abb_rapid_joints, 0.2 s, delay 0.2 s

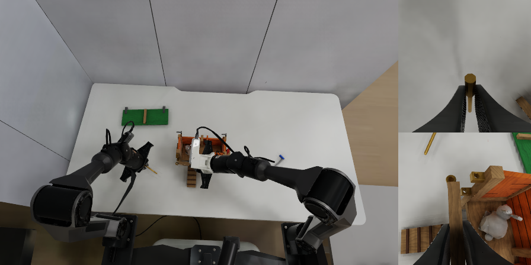R joints 52 102 -51 75 11 -110, 226 62 126, 21 64 -74, 97 -5 23, 11. L joints -5 85 -32 -15 33 -49, 230 253 76, 12 -16 -98, 81 -55 19, 8. Camera -32 36 968, 42 1 -91, 4 -100 1
T_ROB_R: MoveAbsJ [51.6,101.9,-51.2,74.6,11.0,-110.3], vmax, fine, tool0;
T_ROB_R: g_MoveTo 10.8;
T_ROB_L: MoveAbsJ [-5.2,85.1,-32.3,-15.0,32.7,-49.3], vmax, fine, tool0;
T_ROB_L: g_MoveTo 8.3;

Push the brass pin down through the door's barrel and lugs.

T_ROB_R: g_MoveTo 0.0;
T_ROB_L: MoveAbsJ [-11.2,69.7,-19.8,-2.5,19.5,-53.3], vmax, fine, tool0;
T_ROB_L: g_MoveTo 0.5;
